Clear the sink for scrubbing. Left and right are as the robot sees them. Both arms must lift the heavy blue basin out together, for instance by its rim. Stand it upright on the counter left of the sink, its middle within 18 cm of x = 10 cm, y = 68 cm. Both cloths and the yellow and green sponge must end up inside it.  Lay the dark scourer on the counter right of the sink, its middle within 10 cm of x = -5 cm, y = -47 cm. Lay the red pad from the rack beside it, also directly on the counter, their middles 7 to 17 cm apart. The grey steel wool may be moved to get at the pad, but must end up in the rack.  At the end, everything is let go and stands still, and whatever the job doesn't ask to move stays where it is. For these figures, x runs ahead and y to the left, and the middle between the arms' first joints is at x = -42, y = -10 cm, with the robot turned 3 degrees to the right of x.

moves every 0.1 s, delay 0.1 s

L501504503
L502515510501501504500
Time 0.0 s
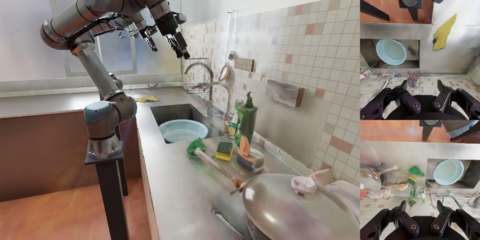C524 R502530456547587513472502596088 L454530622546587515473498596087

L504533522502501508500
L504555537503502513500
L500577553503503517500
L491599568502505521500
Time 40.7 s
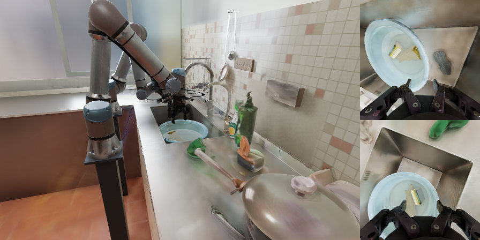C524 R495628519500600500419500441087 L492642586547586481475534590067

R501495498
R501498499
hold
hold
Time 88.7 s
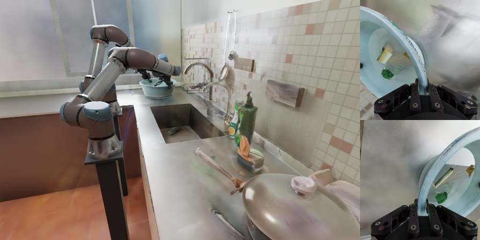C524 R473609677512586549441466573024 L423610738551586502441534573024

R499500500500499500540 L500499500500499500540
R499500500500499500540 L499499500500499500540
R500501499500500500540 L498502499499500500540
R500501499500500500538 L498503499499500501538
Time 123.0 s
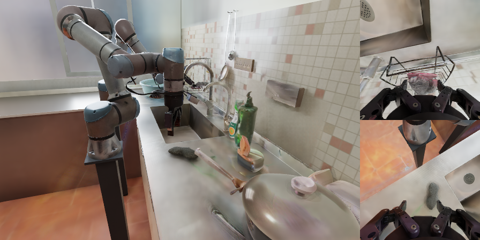C524 R490600425500600500528500596087 L530595628578562508495495600088

L500505499
L501505499
L500504499
L500504499
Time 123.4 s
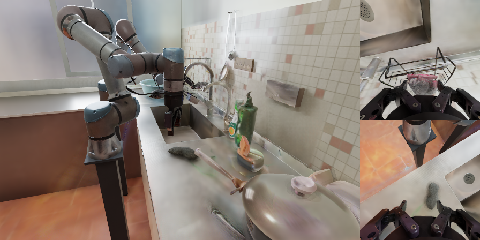C524 R490600425500600500528500596087 L530596628578562507495495600088

L500504499
L500503499
L500503499
L500503499
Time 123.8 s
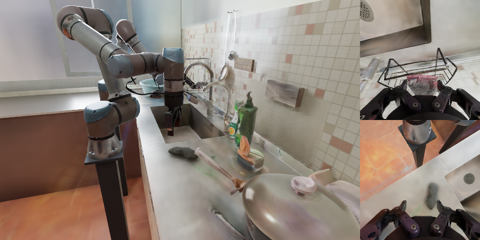C524 R490600425500600500528500596087 L530596628578562508495495600088

L499503499
L499503499
L499503499
L499503499
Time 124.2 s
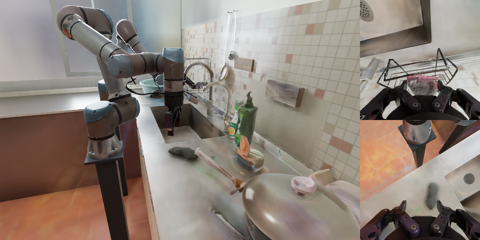C524 R490600425500600500528500596087 L530597628579561508495495600088

L500502499
L500502499
L500502499
L500502499
L500502499
L500502499
L500502499
L500502499
L500502499
L500502499
L500502499
L499501499
L498500500
hold
L498500500
L498499499
L498499499
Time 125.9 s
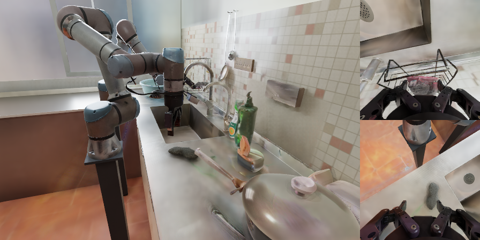C524 R490600425500600500528500596087 L530597628578562507495495600088

L499498499500500500493
L499499499500500500494
L500500499500500500493
L500501499
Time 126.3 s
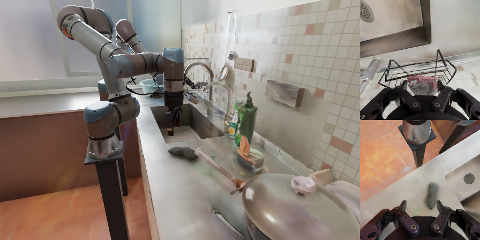C524 R490600425500600500528500596087 L530597628578562507495495600081

hold
L500502500
L500502500
L500502500
L500502500
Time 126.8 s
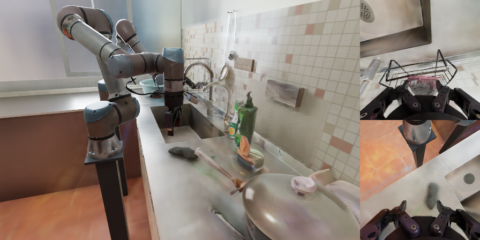C524 R490600425500600500528500596087 L530597628578562507495495600081

hold
hold
hold
L499501500
L499501500500500500460
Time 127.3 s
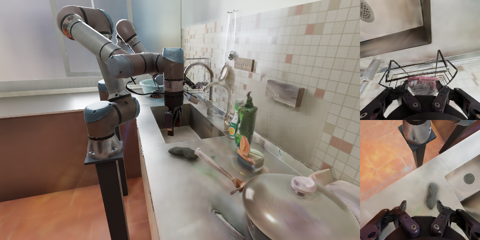C524 R490600425500600500528500596087 L530597628578562508495495600081

L499501500500500500460
L499501500500500500460
hold
L497498500500500500460
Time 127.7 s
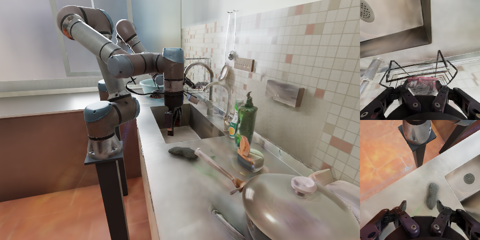C524 R490600425500600500528500596087 L529597628579561507495495600078

L497498500500500500460
L497498500500500500460
L498498500
L499498500
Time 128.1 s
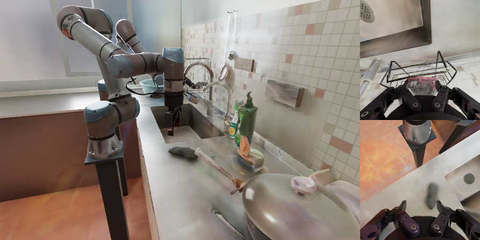C524 R490600425500600500528500596087 L529597628579561507495495600078

hold
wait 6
L497498499
L494496499
L489494497
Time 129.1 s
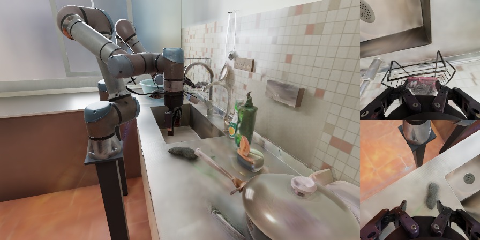C524 R490600425500600500528500596087 L528596628579561507495495600078

L485493496
L486494495499500505490
L487495496497500509490
L489497496496500513490
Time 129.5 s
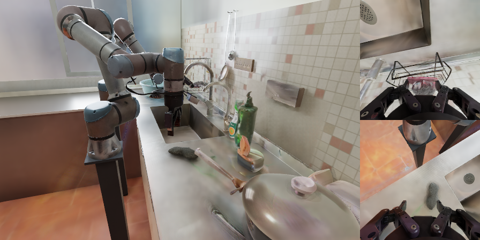C524 R490600425500600500528500596087 L525594627578563507495495600078

L490498496495500516490
L491496497495500517490
L491496498495500517490
L491495498495500517490
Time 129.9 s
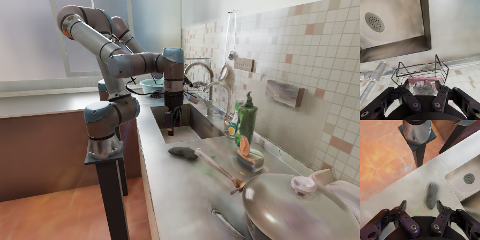C524 R490600425500600500528500596087 L523594626568573505495498600078

L491495498495500517490
L489494497495500515490
L487494496496500513490
L484493495496500512490
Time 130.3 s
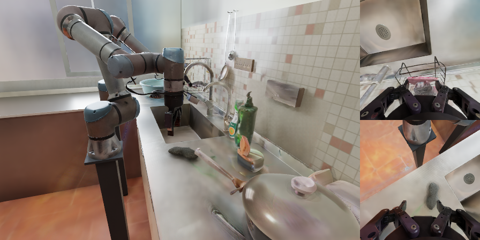C524 R490600425500600500528500596087 L520593625558582502495501600078

L481493494496500512490
L482494495497500510490
L481493494499499504490
L481492494501499498490
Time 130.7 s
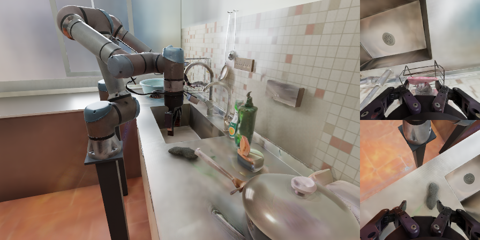C524 R490600425500600500528500596087 L516592624550587500495503600078

L480492494502500492490
L480493494503500490490
L479492494502500491490
L479492494502500494490
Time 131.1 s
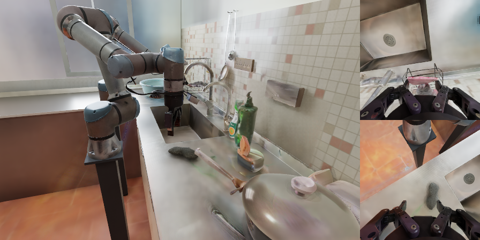C524 R490600425500600500528500596087 L511590623555583501495502600078

L482493494501500496490
L482492494
L482490494500500500490
L483490494
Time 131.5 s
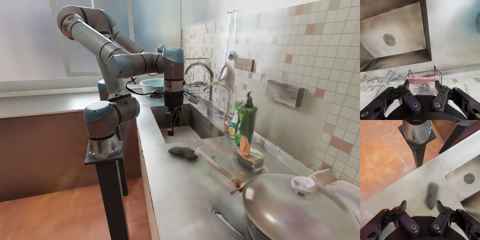C524 R490600425500600500528500596087 L507588622558582502495501600078

L484491495
L486493495
L488495496
L489496496
